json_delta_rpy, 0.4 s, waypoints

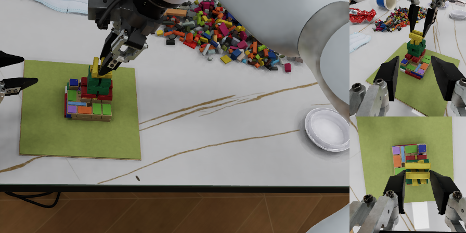R 617 -183 105, 5 30 -95, 99 -16 0, 31. L 575 -59 134, 40 -86 -31, -91 -42 0, 42. Camera -15 -13 854, 55 -28 -78, -16 -96 23

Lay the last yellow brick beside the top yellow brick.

{"right": {"position": {"x": 0.2, "y": 0.6, "z": -0.7}, "rotation": {"roll": 0.0, "pitch": -0.2, "yaw": -0.2}, "grip": 0.29}, "left": {"position": {"x": 0.1, "y": -0.2, "z": -0.2}, "rotation": {"roll": 0.0, "pitch": -0.3, "yaw": -0.7}, "grip": 0.44}}
